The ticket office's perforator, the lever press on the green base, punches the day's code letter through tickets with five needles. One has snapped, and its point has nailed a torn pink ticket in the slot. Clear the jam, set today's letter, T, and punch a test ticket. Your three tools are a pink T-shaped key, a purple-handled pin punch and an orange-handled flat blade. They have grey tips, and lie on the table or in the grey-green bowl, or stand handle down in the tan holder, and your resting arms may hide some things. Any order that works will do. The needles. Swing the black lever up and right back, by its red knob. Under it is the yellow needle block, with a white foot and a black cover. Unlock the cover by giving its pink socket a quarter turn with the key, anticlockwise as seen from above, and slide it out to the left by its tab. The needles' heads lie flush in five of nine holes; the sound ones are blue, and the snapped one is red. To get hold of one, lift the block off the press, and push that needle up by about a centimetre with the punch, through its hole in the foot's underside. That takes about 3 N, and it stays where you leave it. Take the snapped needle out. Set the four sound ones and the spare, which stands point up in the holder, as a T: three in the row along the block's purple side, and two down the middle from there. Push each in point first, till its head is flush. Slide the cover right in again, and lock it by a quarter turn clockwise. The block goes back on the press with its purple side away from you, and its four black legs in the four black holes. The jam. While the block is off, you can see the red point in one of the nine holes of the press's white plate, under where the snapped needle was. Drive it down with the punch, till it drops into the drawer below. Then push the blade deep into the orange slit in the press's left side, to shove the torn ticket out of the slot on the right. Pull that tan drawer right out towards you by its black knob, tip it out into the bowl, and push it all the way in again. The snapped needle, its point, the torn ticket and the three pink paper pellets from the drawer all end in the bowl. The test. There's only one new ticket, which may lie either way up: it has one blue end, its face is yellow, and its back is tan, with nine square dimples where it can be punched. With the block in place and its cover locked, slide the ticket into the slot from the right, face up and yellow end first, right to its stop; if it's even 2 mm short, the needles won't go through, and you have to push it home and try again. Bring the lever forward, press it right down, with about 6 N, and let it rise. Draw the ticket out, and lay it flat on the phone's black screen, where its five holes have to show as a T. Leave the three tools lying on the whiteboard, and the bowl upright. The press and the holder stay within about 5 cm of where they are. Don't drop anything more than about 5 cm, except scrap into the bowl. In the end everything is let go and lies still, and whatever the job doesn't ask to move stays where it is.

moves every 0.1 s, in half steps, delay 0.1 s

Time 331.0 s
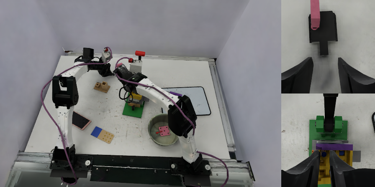C558 R492697390514566574598500481016 L449723436572556541549500413040

R497508495497500499505
R496512493496500498509
R496512493496500498506
R493512493496500498509
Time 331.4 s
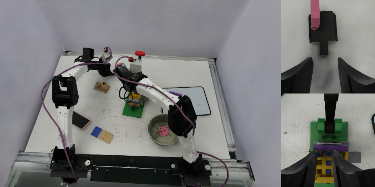C558 R492696390514565575598501481026 L449723436572556541549500413040

R493514493496500498505
R494518494
R496520493
R497522495
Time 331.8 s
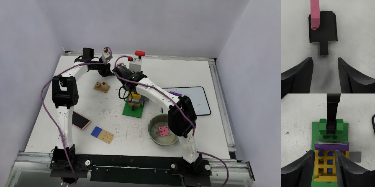C558 R491695390514565575598501481031 L449723436572556541549500413040

R498522494
R497522495
R497522495
R497520495
R498518497
R499514498
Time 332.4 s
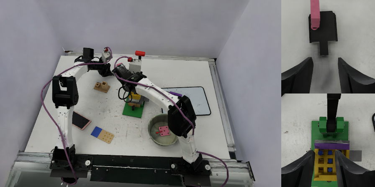C558 R491697390515566574598500481031 L449723436572556541549500413040

R500508500
hold
hold
hold
